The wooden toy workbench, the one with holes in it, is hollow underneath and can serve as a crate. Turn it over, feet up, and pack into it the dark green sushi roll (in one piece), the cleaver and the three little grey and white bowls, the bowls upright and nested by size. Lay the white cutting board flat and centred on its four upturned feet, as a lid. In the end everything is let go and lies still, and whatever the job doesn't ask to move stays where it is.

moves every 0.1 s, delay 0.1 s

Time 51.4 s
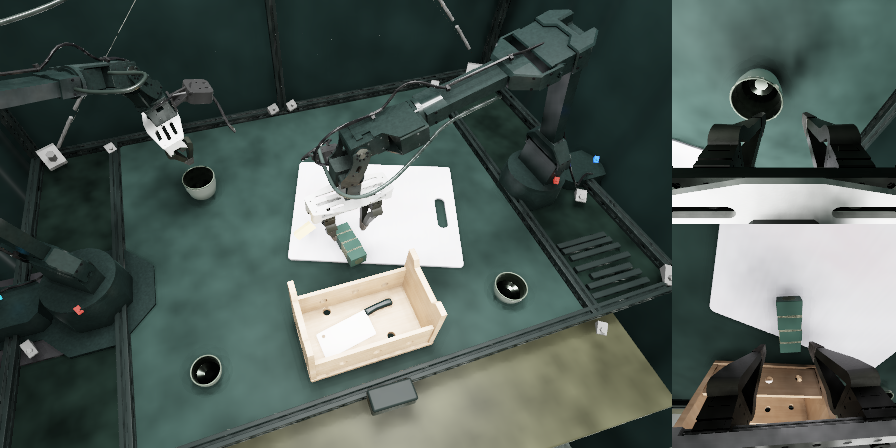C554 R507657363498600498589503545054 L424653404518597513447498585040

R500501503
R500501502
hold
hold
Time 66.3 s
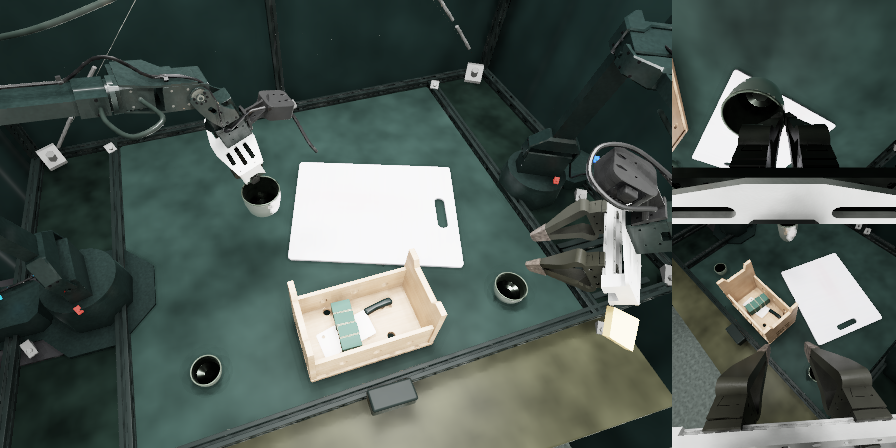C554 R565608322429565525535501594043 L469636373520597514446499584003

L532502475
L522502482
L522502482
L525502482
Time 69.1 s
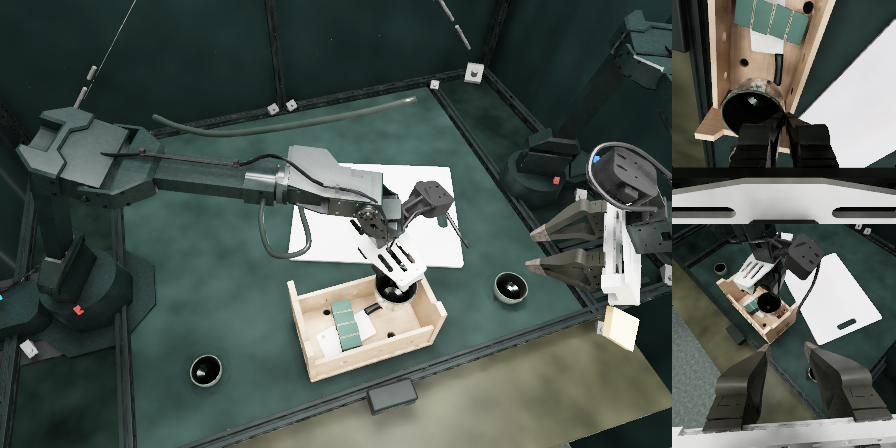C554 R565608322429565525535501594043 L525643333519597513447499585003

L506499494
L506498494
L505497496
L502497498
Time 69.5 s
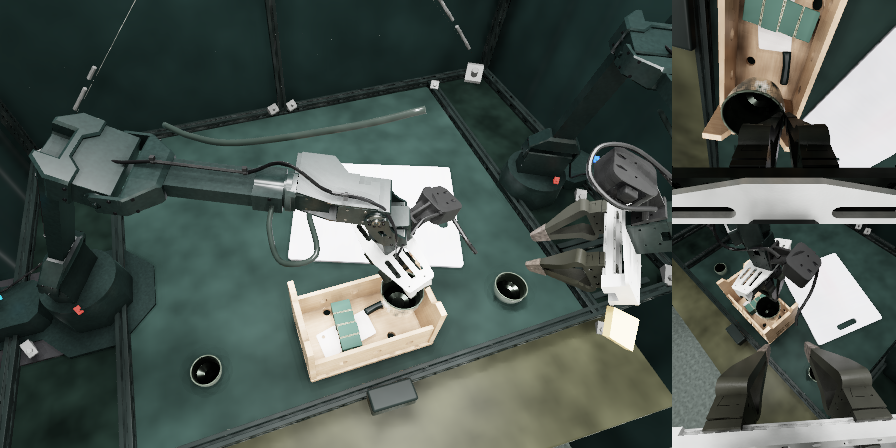C554 R565608322429565525535501594043 L527644331519597513447499585003

L501497499
L500497499
L500496499
L499496499
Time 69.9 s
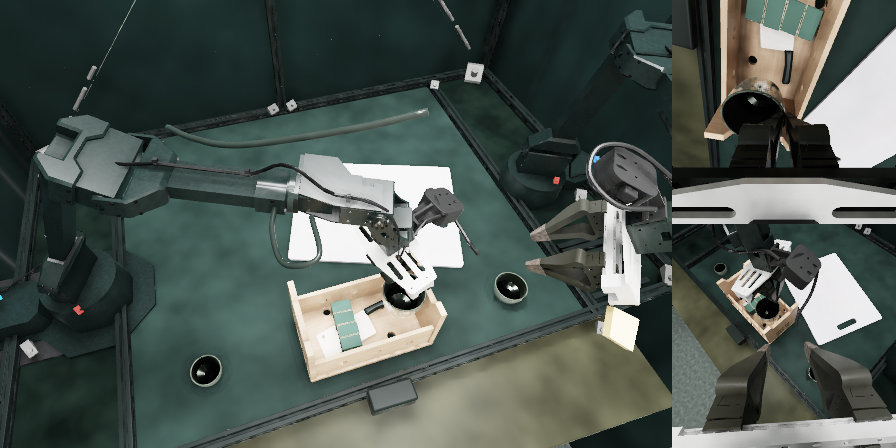C554 R565608322429565525535501594043 L527644331519597513447499585003

L499496500
L500497500
L500497499
L500497500
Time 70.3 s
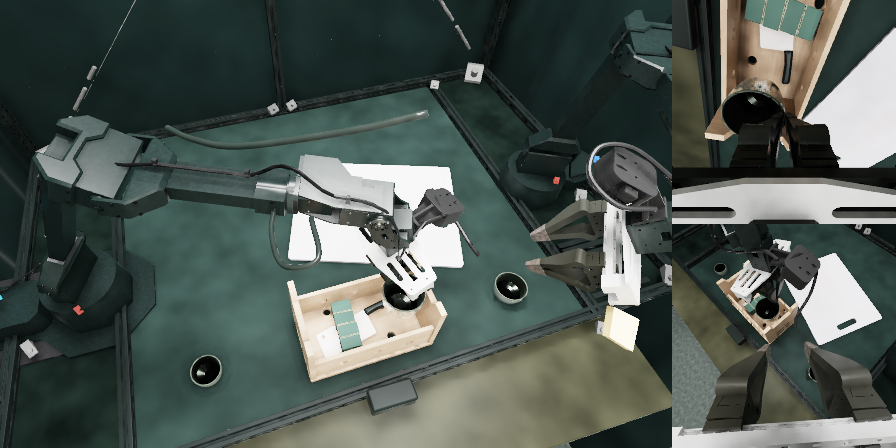C554 R565608322429565525535501594043 L527644331519597514447498585003

L500498500
L500497500
L500497500
L500497500
L500497500
L500497500
L500497500
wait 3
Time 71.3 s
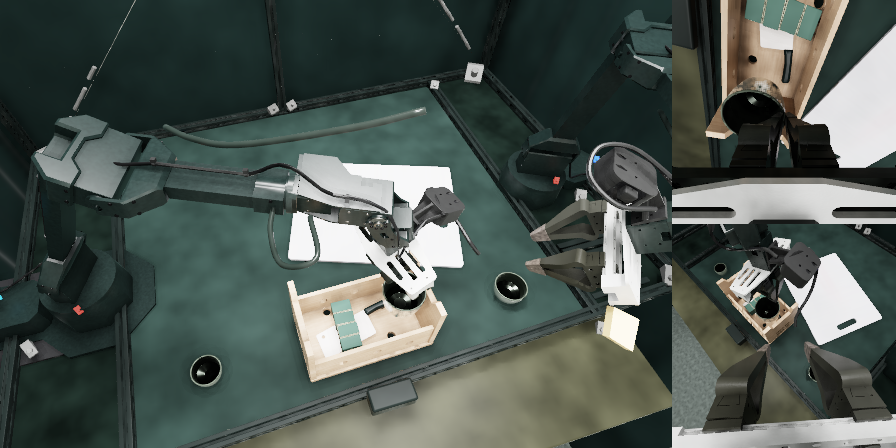C554 R565608322429565525535501594043 L527643331519597514447498585003

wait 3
L498513497
L496525494
L495523493
L496524495
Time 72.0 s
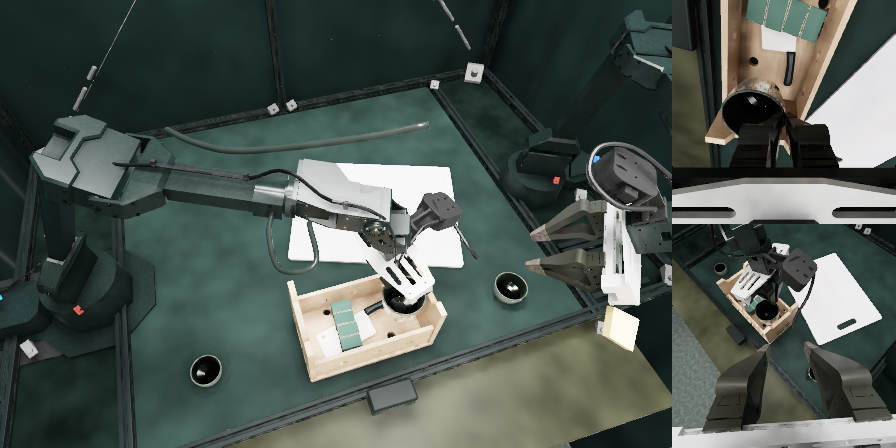C554 R565608322429565525535501594043 L527647329520597513447499585003

L497525499
L497527501
L497527502
L496523502
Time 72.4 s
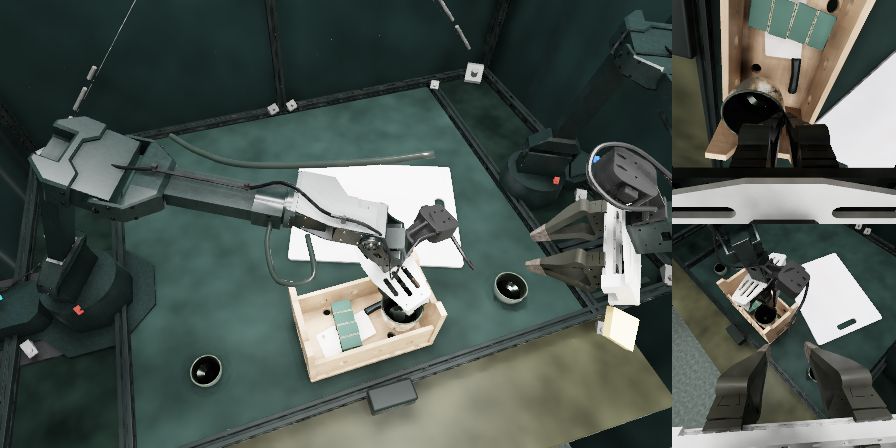C554 R565608322429565525535501594043 L527652328522597513448500585003

L496524502500500503500
L496523502500500503500
L496523501500500503500
L495523501500499503500
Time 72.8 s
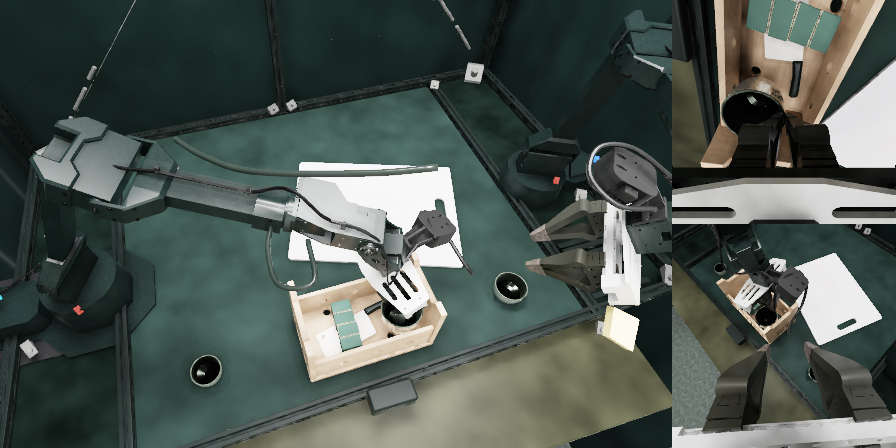C554 R565608322429565525535501594043 L527654328523597513448501586003

L495524502501499504500
L496522502501499504500
L495520502501500504500
L495517501500500503500
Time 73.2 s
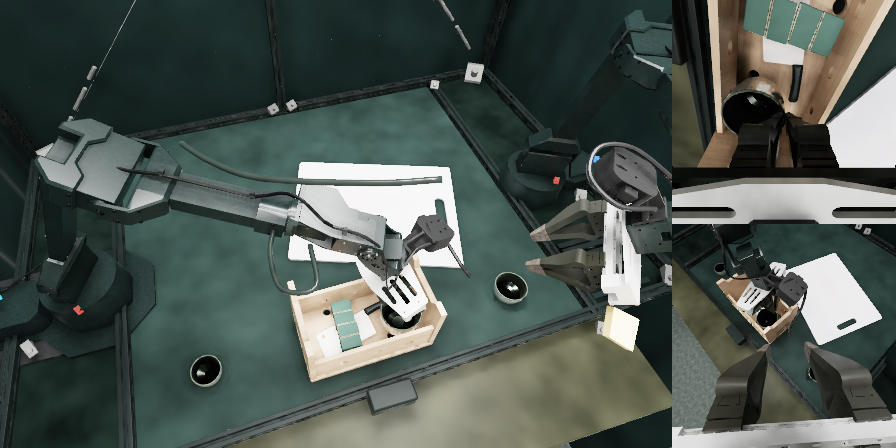C554 R565608322429565525535501594043 L527657328522597513448501585003

L495516501500500503500
L495514501500500503500
L496513502500500503500
L496513502500499503500
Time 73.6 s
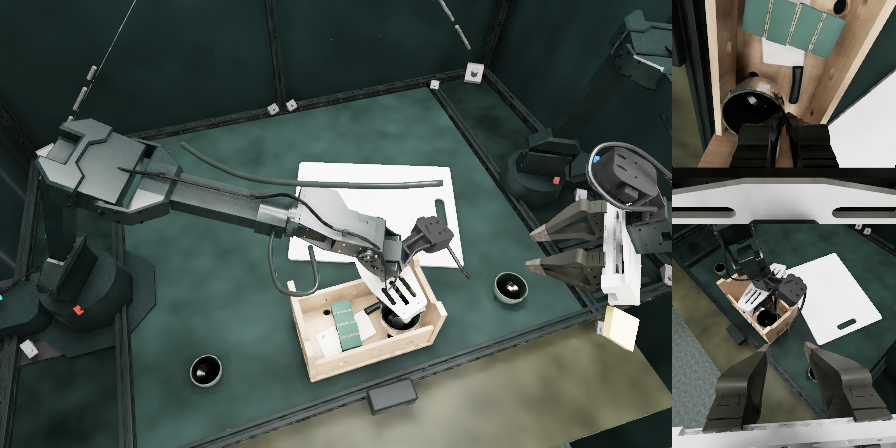C554 R565608322429565525535501594043 L527658328522597513448501585003

L496511502
L497507501
L499504501
L500502501
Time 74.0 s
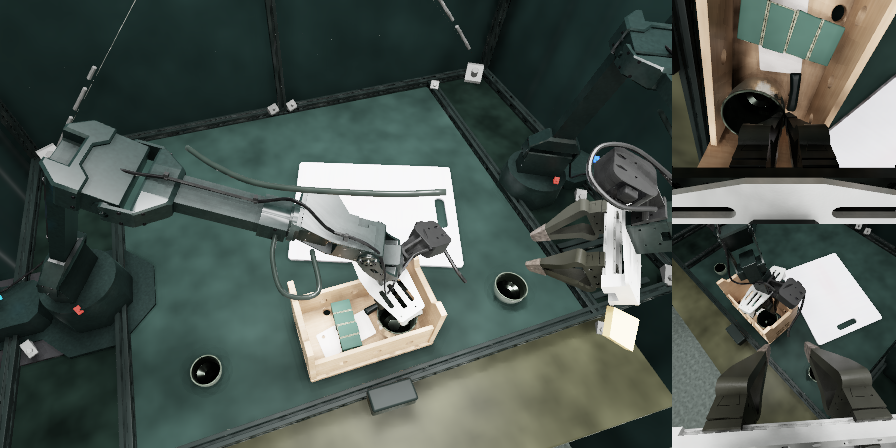C554 R565608322429565525535501594043 L526660328520597513448499585003

hold
hold
L500500501500500500514
L500500501500500500511
L500500501500500500507
